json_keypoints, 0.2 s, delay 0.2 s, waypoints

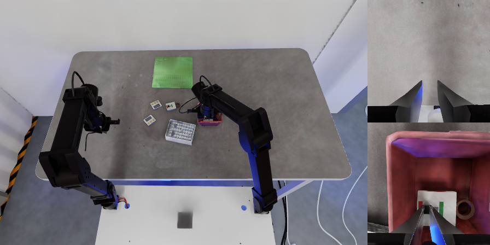R 392 -87 39, 17 0 -98, 0 -100 0, 7. L 250 343 149, -1 0 -100, 1 -100 0, 18. Camera -158 -19 968, 49 3 -87, 3 -100 -2
{"right": {"points": [371.0, -86.6, 157.7, 391.7, -73.3, 39.4, 391.8, -100.6, 39.5]}, "left": {"points": [251.2, 342.7, 269.3, 250.1, 324.1, 149.3, 249.5, 361.8, 149.4]}}

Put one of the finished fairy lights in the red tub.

{"right": {"points": [372.8, -86.1, 144.4, 393.0, -67.2, 26.0, 392.9, -106.5, 26.3]}, "left": {"points": [250.5, 343.0, 269.6, 249.8, 324.2, 149.6, 249.4, 361.9, 149.6]}}
